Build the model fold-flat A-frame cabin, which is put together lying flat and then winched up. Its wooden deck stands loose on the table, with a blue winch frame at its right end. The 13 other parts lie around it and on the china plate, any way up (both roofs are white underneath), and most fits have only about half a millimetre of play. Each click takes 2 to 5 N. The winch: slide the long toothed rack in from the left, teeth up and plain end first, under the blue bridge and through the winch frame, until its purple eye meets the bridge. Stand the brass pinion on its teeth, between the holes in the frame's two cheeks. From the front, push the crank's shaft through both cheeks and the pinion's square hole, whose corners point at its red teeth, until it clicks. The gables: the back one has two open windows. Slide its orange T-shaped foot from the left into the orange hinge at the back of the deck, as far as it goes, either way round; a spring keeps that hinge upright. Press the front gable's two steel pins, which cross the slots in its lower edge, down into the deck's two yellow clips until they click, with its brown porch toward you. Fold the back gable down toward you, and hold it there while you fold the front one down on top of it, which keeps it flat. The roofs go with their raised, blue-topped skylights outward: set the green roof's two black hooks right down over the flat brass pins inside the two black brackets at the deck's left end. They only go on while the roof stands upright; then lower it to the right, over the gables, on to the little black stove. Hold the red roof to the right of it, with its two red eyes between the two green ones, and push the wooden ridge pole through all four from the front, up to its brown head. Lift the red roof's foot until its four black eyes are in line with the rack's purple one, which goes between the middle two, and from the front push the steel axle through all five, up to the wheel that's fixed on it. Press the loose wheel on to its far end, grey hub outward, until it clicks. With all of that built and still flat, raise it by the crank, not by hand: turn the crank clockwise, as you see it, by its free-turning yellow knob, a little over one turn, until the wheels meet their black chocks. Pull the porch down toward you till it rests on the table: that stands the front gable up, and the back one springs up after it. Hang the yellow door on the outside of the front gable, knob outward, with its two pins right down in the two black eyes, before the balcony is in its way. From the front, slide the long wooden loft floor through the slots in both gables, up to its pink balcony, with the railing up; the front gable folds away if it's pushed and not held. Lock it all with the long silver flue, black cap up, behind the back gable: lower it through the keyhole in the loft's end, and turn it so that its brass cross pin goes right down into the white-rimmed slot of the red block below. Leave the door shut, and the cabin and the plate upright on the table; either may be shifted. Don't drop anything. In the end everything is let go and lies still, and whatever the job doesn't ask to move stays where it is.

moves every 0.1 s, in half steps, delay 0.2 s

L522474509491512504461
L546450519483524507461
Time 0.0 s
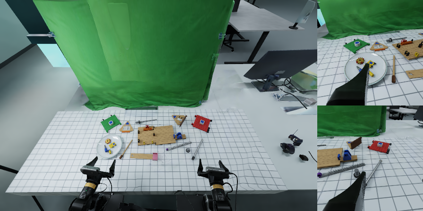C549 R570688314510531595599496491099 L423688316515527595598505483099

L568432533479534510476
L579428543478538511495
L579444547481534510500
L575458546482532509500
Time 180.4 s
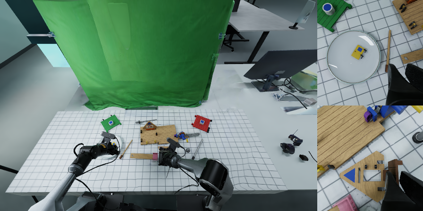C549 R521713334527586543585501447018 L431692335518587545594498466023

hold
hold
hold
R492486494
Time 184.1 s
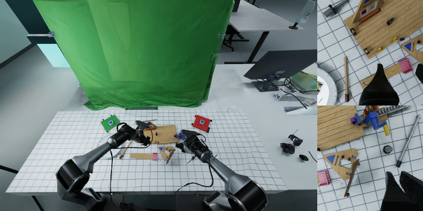C549 R542694332509596526598496480018 L475691347522594526588493453059

R521486504505482507500 L560510488497504505500
R519484503508480506500 L558512483497504505500
R521480504511478506500 L565514479497504505500
R526474507512476506500 L578516475499504506500
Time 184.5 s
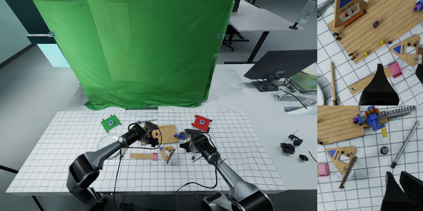C549 R546690332502596527600500491018 L487694345521595524587493450059

R519480507511482506500 L558512478499502506500
R517480506513482505500 L556512475
R520476506516480504500 L560516470499502506500
R522474505519478503500 L568518468499504506500
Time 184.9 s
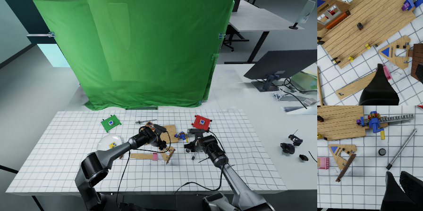C549 R550686332496595531600504503018 L498696342519596522586495449059

R517478506517482502500 L555514472500504504500
R514482507515486501500 L543512473
R513484509513488500500 L538510475500502504500
R512486508514490498500 L535508475
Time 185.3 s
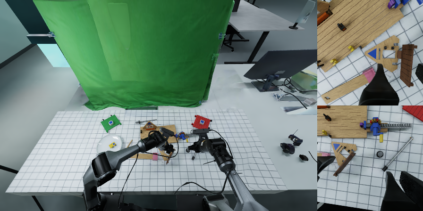C549 R553682331491592537599504515018 L508700338518596521585496447059

R512488508512492499500 L530508477
R509490509512494499500 L523506482
R509492509511496501500 L519504485
R507492508509496500500 L515504488503500504500
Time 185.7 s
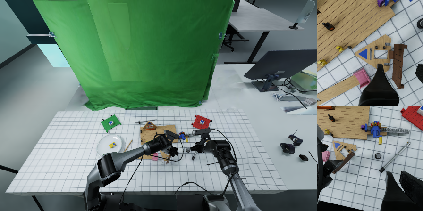C549 R555679331489590541598503521018 L514701334517596521585496447059

R507494508509498500500 L514502487
R507494508509498500500 L514502487
R507494508509498500500 L514502487
R506496510506500501500 L512500490501502503500
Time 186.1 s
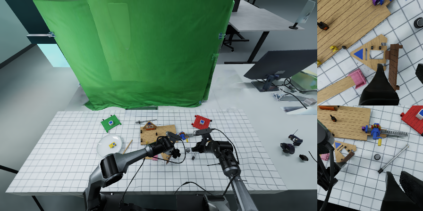C549 R556678331488589544597501525018 L517702332517596521585497447059

R503498511 L505500494
R503498511 L502498496
R502498510 L500498496
R503498511 L500498496
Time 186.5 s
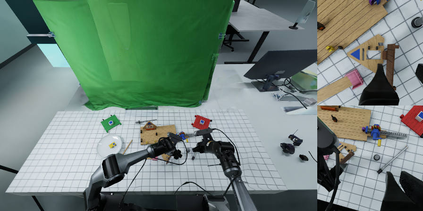C549 R556678331487589545597501526018 L518703332516596521585497447059

R503500508 L500498496
R502500505
hold
hold
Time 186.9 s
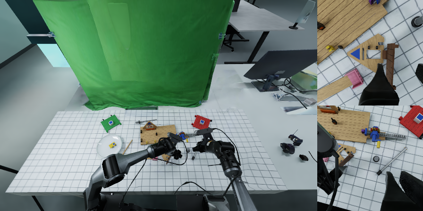C549 R556677332487588546597501525018 L518703331516596521584498446059

hold
hold
L502518505499500502461
L503532511499498502461
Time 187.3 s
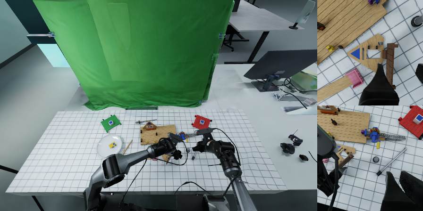C549 R556677332487587547597501525018 L518703331516596522584499446059

L502538514500498500475
L503530515501498498495
L503524515
L502522514
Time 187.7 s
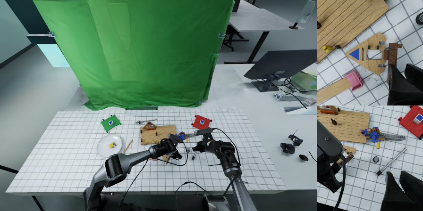C549 R556677332487587547597501525018 L518707331514597521584500446021

L502522514
L500520513
L500520513
L500520513
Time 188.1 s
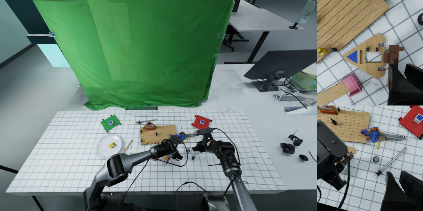C549 R556677332487588547597501525018 L519710332514597521584500445021

L500520513
L498516512
L499510511
L497506510
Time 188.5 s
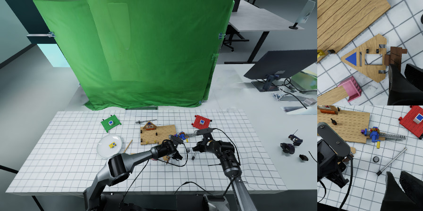C549 R556677332487588546597501525018 L520713332514597521584500445021

L497504510
L497504510
L497504510
L498502508
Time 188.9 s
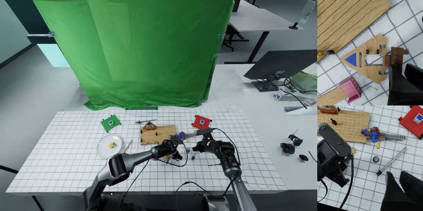C549 R556677332487588546597501525018 L520713333514597521584500445021

L498502504
hold
hold
hold
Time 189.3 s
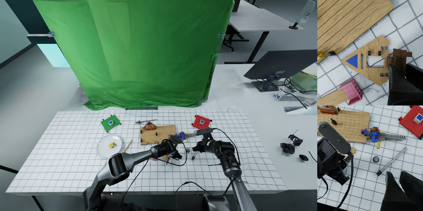C549 R556677332487588546597501525018 L519714334515597521584499446021

hold
L502498501500500500480
L502498501500500500479
L500498500500500500493
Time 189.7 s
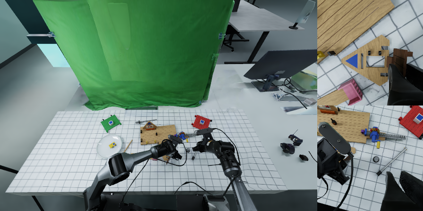C549 R556677332487588546597501525018 L519714334515597521584499446014

hold
hold
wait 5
R483494525498492504482 L501488498
R465488547496484507482 L501478498
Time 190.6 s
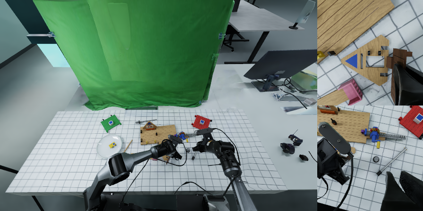C549 R556677332487588546597501525018 L519714334515597521584499446004

R451478565497478510495 L499470497
R462482548499482506500 L499476497
R458484546499480506500 L497472496
R452486554498478508500 L499466497
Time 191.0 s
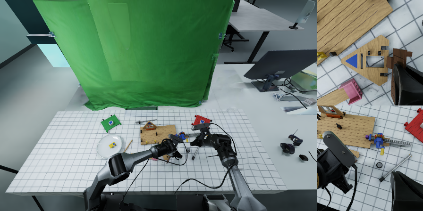C549 R552677340481588544595505530000 L520712334514597522585499447004

R445486564497474510500 L500460496
R457488545498480508500 L500466496
R455492544498480508500 L500476496
R448494549498478508500 L499484497
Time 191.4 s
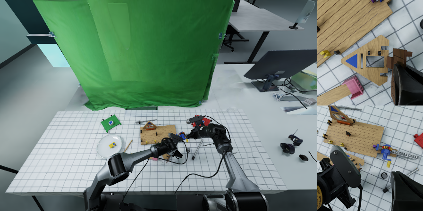C549 R546676350473587540591510539000 L519709334514597522585500447004

R440496559499476511500 L500488496
R454496541500482509500 L500488496
R452498541500480509500 L500488496
R445500546500478509500 L499490497
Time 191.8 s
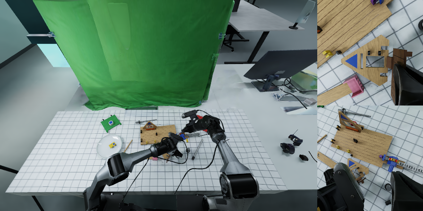C549 R539676359465586536587516547000 L519708334514597522585500447004

R436504555499474511500 L501492498
R450502535500480509500
R449504534502480510500
R441508540502478510500
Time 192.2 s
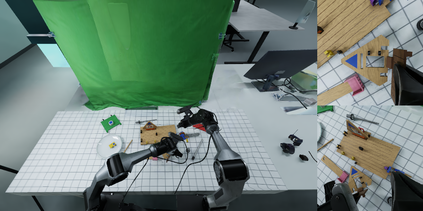C549 R531678368457585531581521555000 L519707334514597522585500447004

R432512548503474513500
R448508532502480510500
R447510529502480510500
R441514532503478513500
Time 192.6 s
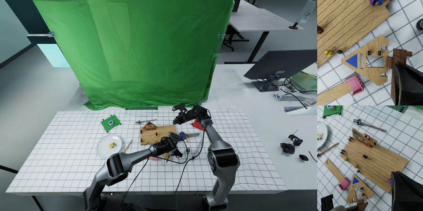C549 R523682375450582527574525562000 L519707334514597522585500447004

R431520538502474514500
R445514523502480510500
R444516521503478511500
R439520522504476513500
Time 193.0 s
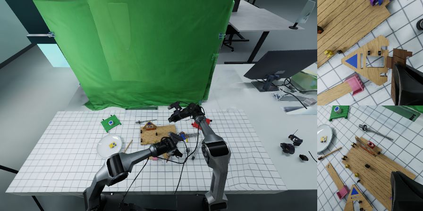C549 R515687383442578523567529569000 L519707334514597522585500447004

R429526529505474516500
R444516516503480511500
R444520512503480511500
R437524513504478513500
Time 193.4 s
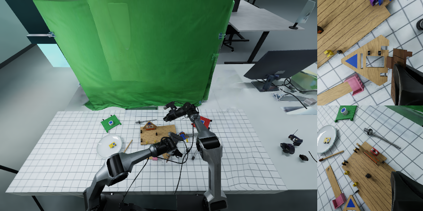C549 R506693388435574518558533575000 L519707334514597522585500447004

R428532517507474517500
R444522507504480513500
R445526501504480513500
R442530499506478514500
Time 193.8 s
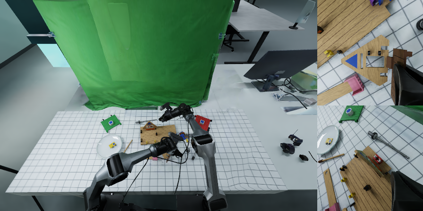C549 R498701392429570512549535580000 L519707334514597522585500447004

R449524498506480514500
R465526489503484508500
R478522482502488505500
R485508477503490504500
